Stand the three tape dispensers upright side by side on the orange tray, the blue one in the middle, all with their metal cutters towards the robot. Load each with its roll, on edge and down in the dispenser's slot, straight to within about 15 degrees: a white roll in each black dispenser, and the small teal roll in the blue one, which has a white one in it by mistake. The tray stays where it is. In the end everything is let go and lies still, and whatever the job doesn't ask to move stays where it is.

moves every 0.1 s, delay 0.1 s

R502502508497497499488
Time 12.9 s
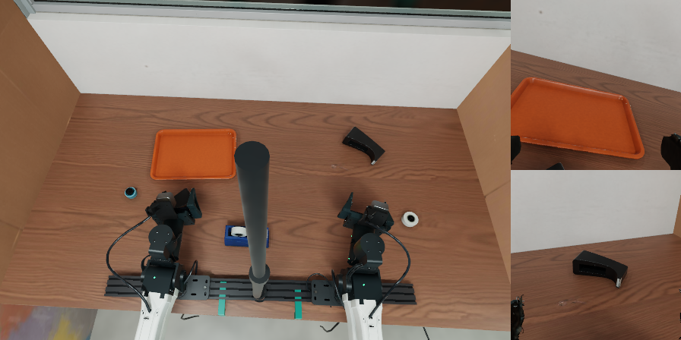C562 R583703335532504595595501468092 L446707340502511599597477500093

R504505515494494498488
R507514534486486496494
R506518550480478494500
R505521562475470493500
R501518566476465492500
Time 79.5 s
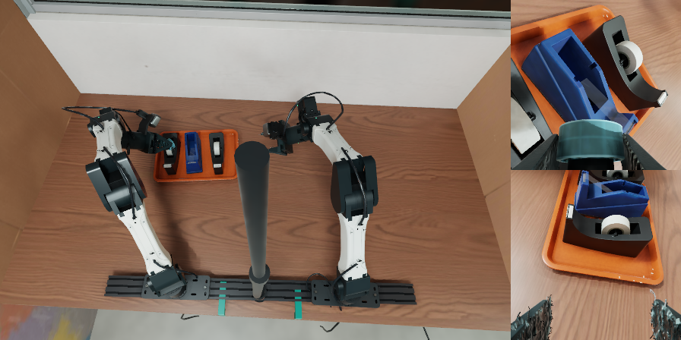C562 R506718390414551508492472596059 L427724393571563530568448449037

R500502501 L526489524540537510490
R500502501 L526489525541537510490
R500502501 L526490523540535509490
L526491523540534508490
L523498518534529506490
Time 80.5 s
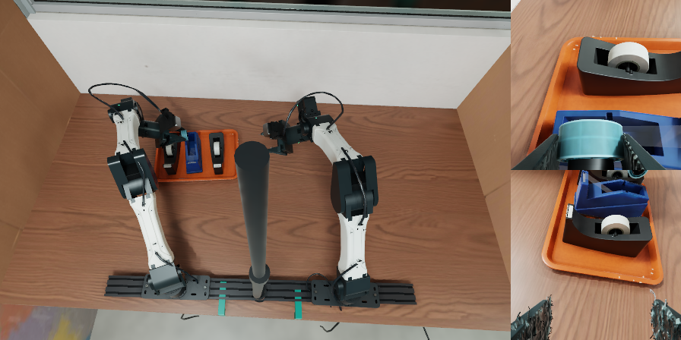C562 R506718390414551508492472596059 L438729404579557520517511402037

L511500501504504499490
R500502500 L511500500503504499490
R500502500 L511498500502504498490
R500502500 L511497500503503498490
R500502500 L510496502503503499490
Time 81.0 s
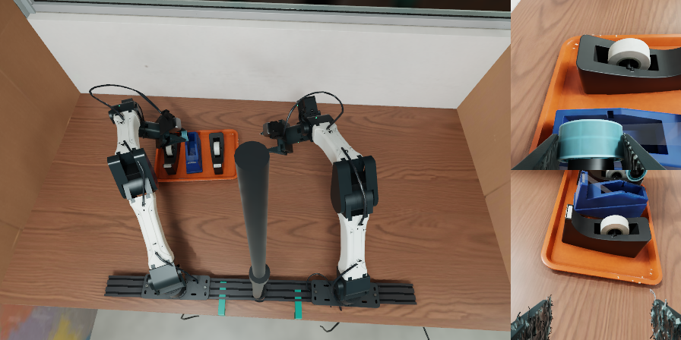C562 R506717390414550508492472596059 L438730404580557520515513402037

L510496501503503499490
L509494501503503499490
L506494501502502499490
L502495501
L500496502
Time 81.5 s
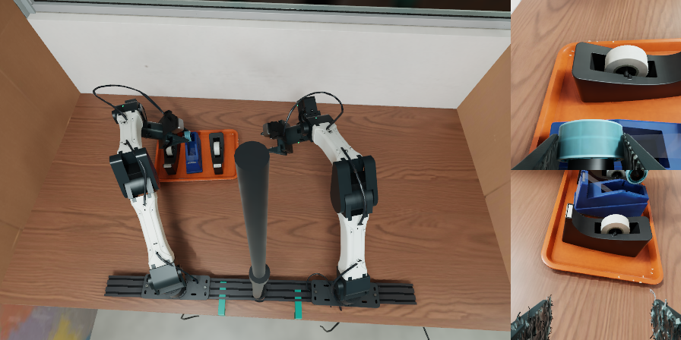C562 R506718390414551508492472596059 L441730404581556519513514402037

L499496503
L499498502
hold
hold
hold
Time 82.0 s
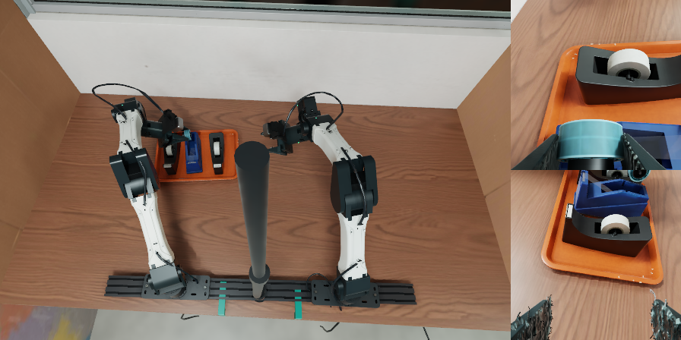C562 R506718390414551508492472596059 L441729405581555519513516402037

hold
L500502500
L500502500
L501504498501500500490
L502506496503501500490
L504508492503502499490
L505501491504502500490
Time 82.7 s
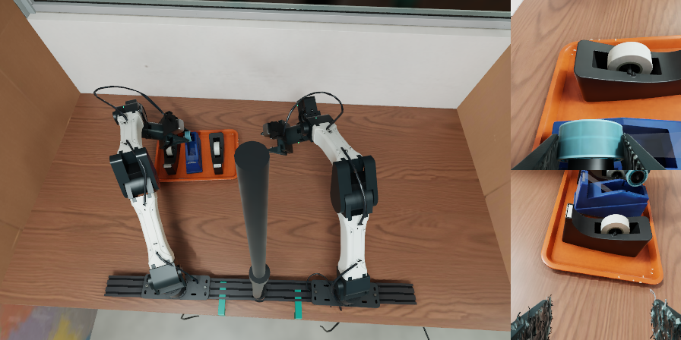C562 R506718390414551508492472596059 L441733404581555519512516402037

L504491495505501500490
L502493494503501501490
L502495495
L501496495502501502490
L500498495501501503490
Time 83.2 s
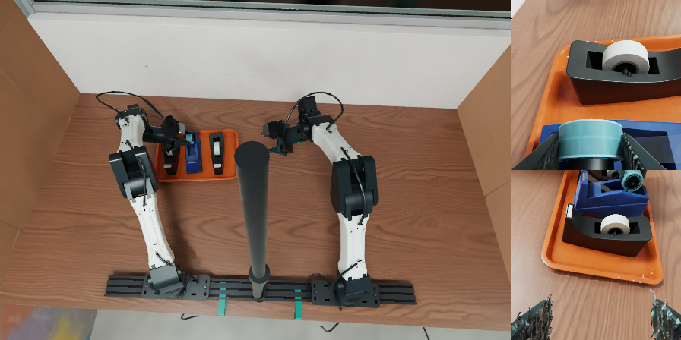C562 R506718390414551508492472596059 L442734404583552520512519402037

L500500495501500503490
L500502495501500503490
L500501494500500503490
L499501494498500503490
L499500495498500504490
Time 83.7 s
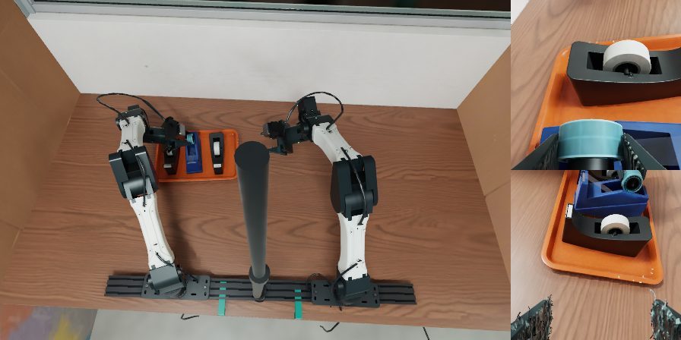C562 R506718390414551508492472596059 L442734404583551521512521403037

L498498496499500503490
L498497496500500503490
L498498496500500503490
L498498496499500503490
L498498497
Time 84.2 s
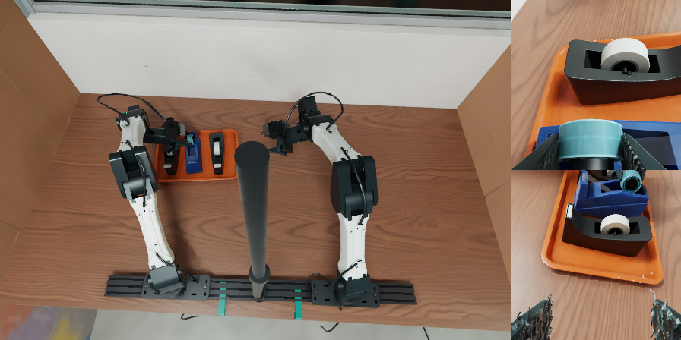C562 R506718390414551508492472596059 L443735403583552521511521403037

L498499498
L498499498
hold
hold
hold
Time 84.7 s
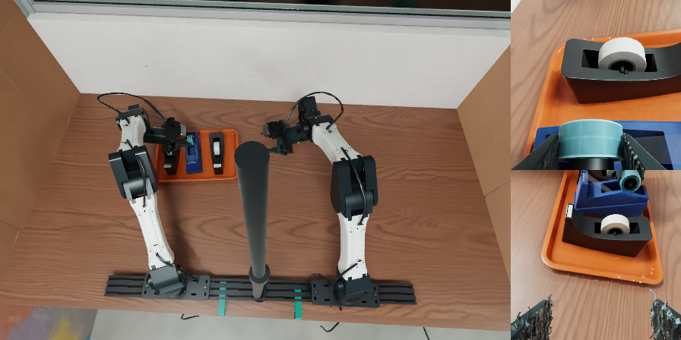C562 R506718390414551508492472596059 L443735403582554521511521403037

hold
L501500501
L502500502
L502500502
L502501503
L501501503
L501501503
L501502503
L501503503
L500504503
L499505502
L499505502
L499505502
L499505502
L500505502
L499505502
L499505502
L500505502
L500505502
L500504501
L500504501
L500504500
L500503500
L501503500
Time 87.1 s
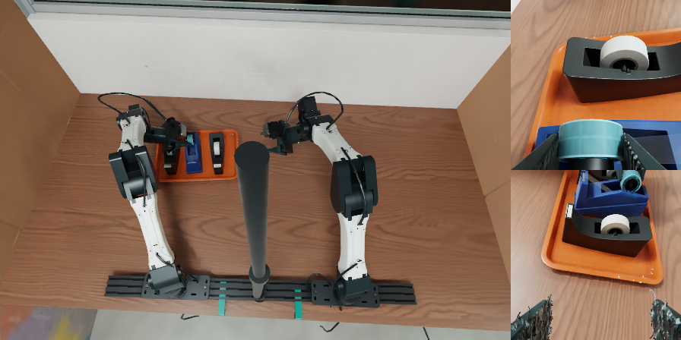C562 R506718390414551508492472596059 L443735403581554521511521403037

L501502499
hold
L500496500
L500497500
L500497500
L500497500
L500497500
L500497500
L500497500
L500497500
L500497500
L500497500
L500497500501500500514
L500497500501500500511
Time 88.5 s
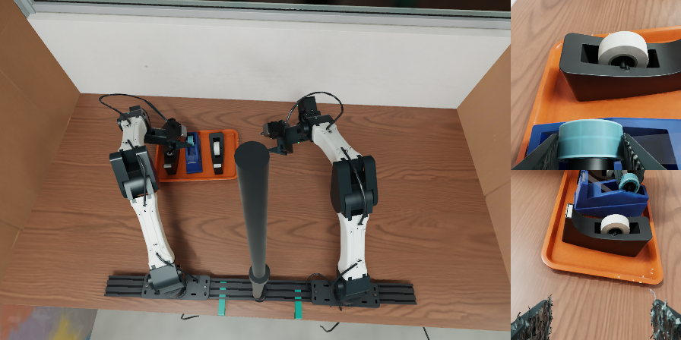C562 R506718390414551508492472596059 L443737403582554520511520403037

L500497500501500500509
L501497500
L501497500
L501497500
L500494500
L499491500
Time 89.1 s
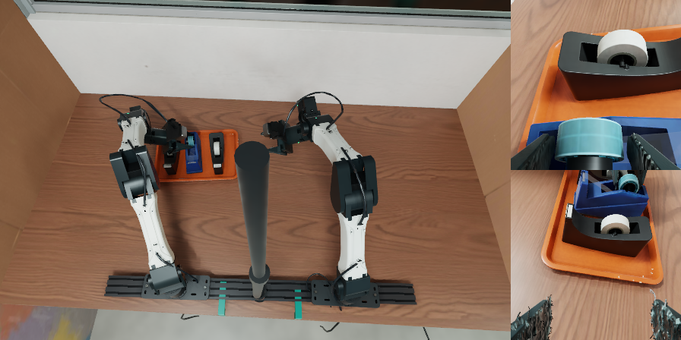C562 R506718390414551508492472596059 L443737403582554520511520403048

L491479498
L484467496
L468457499502494502500
L455458499501486503500
L451470496494474504500
